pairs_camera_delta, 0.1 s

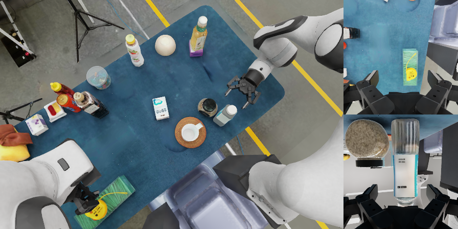R 283 -59 883, -63 77 -4, 77 62 -14, 85. L -218 162 487, 0 24 97, 66 73 -18, 85. Camera 985, 0 -21 -98

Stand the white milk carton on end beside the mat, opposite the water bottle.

R: position x=+2 y=-15 z=-5 rotation rx=-3.1 ry=+2.2 rz=-0.1 | L: position x=+9 y=-37 z=+29 rotation rx=-1.2 ry=-0.3 rz=-5.4
